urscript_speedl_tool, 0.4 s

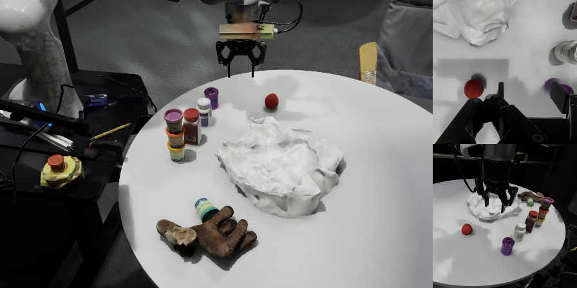R 71 756 1115, 2 99 -13, -100 3 3, 64. Camera 906, 0 68 73, 100 0 0

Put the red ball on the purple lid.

speedl(in_tool([-0.049, -0.119, 0.017, 0.03, -0.13, -0.14]), a=5)
rq_move(71)
